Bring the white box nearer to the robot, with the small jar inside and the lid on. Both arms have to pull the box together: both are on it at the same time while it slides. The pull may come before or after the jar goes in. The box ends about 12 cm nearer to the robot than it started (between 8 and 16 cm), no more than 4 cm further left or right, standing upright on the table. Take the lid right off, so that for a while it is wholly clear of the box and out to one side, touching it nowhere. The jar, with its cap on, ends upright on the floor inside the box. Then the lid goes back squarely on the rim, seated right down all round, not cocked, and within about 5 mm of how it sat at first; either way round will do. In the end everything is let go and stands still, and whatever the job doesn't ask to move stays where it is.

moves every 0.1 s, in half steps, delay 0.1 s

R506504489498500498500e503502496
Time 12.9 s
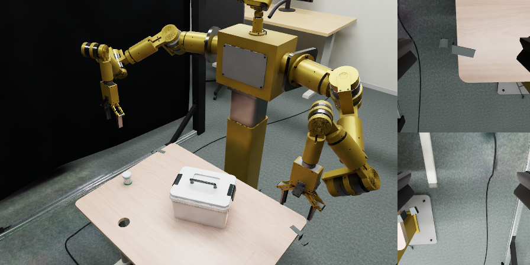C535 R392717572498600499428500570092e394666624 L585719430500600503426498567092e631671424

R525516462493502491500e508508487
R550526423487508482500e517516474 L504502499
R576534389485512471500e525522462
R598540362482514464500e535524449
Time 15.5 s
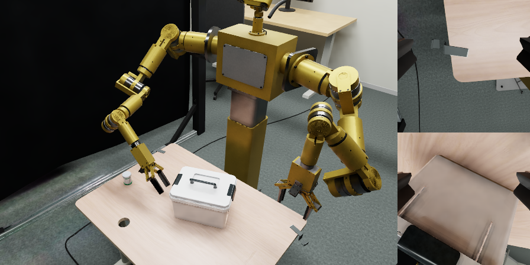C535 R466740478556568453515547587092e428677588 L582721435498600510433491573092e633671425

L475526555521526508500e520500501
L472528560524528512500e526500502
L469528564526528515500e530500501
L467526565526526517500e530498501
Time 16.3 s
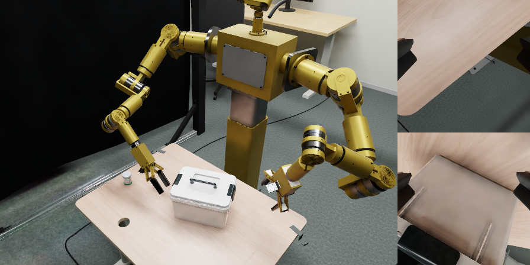C535 R466740478556568453515547587092e428677588 L564730463481586548477449583092e644671425

L455518529518510527500e532494503
L451514516513506529500e532494503
L453516502509502530500e532492503
L457518491506498527500e532492503
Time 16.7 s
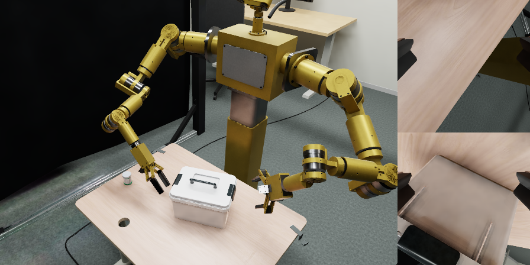C535 R466740478556568453515547587092e428677588 L552732467465574558497437578092e651669426

L463520480502496525500e528492505
L466520472498494522500e526492504
L473522467495492517500e522492504
L479520466495494515500e518492503
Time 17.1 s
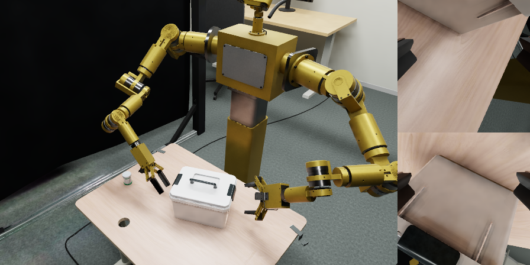C535 R466740478556568453515547587092e428677588 L543736461450567555505439579092e656668427

L487518471496494511500e514494502
L490514476495494507500e510496502
L496510487e504496501
L499504494e500498500
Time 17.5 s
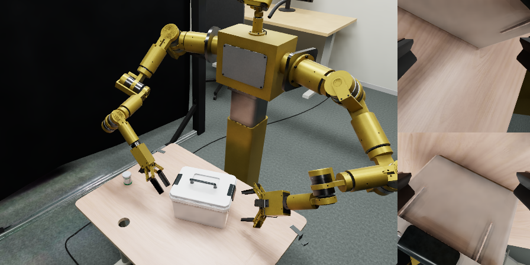C535 R466740478556568453515547587092e428677588 L541739457444565552507441581092e658667427

hold
hold
hold
hold
R506498499500500500460 L493500503500500502460
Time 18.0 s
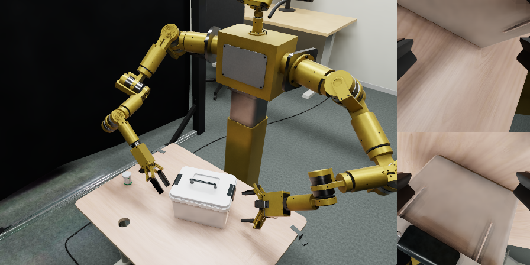C535 R466740478556568453515547587092e428677588 L541739456444565552506441581092e658667427

R513496496500500500460 L487500504500500502460
R515498494500500500460 L487500504500500500460
R515498494500500500460 L488500502500500500460
R515498496500498500460 L489500502500500500460
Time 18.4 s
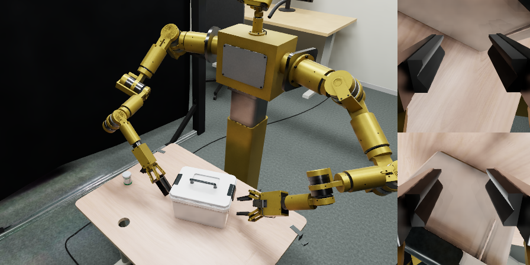C535 R468740477556568452516547587031e429677588 L538739457443564552507441581031e656667427

R513498496500498500469 L489500502500500500470
R509498497500500500488 L492500501500502500489
R509498497 L491500503
R509498497 L491498503
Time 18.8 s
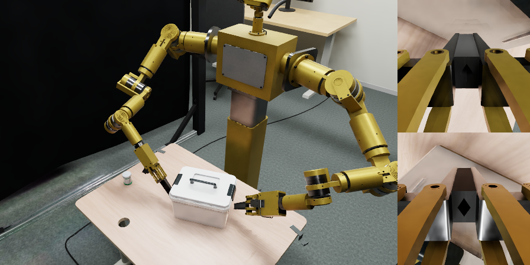C535 R470739476556568453515548587000e430677587 L536739457444564552508441581000e655668427

R509498497 L493498503
R507500497 L494500501
R507498497 L494500501
R506498499 L496500501
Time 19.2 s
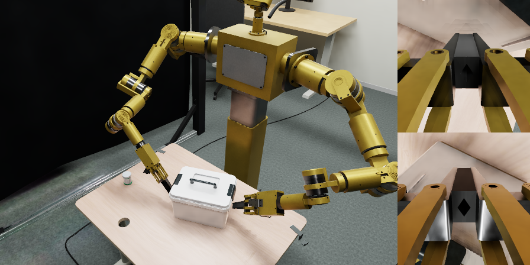C535 R472739476556568453515547587000e431677587 L535739458444564552508441581000e653668427

R506498499 L496500499
R504500499 L496500501
R504500499 L496500501
R504500499 L496500501
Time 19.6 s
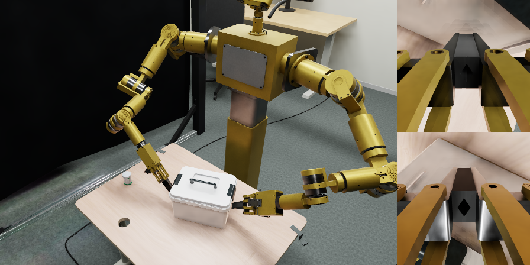C535 R473739475556568453515548587000e431677587 L534739458444564552508441581000e653669427

R504500499 L494500501
R504498499 L496500501
R505498497 L496500501
R505498497 L496500501
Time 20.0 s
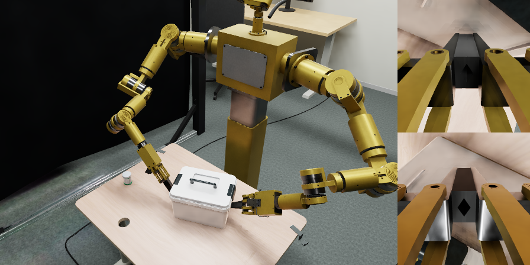C535 R474739475556568453515548587000e432677587 L533739458444564552508441581000e652669426

R506498499 L496500501
R506500499 L496500499
R504500499
hold
